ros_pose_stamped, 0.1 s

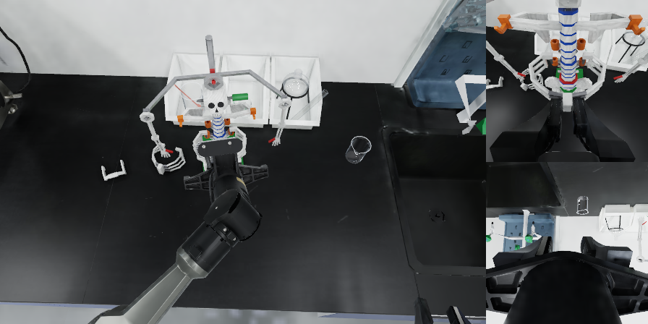R 209 -331 268, 85 -15 -50, 16 99 -4, 33. L 482 40 240, 75 16 -64, 20 -98 -2, 11. Camera 170 -13 839, 47 2 -88, 4 -100 0
right_pose: {position: {x: 0.2092, y: -0.3311, z: 0.2676}, orientation: {x: 0.058, y: 0.864, z: -0.054, w: 0.498}}
right_gripper: {position: 0.0329}
left_pose: {position: {x: 0.4818, y: 0.0399, z: 0.2405}, orientation: {x: -0.903, y: -0.087, z: -0.418, w: 0.050}}
left_gripper: {position: 0.0110}

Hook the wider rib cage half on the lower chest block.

right_pose: {position: {x: 0.2092, y: -0.3312, z: 0.2678}, orientation: {x: 0.058, y: 0.863, z: -0.055, w: 0.498}}
right_gripper: {position: 0.0341}
left_pose: {position: {x: 0.4846, y: 0.0392, z: 0.2365}, orientation: {x: -0.905, y: -0.087, z: -0.414, w: 0.046}}
left_gripper: {position: 0.0000}
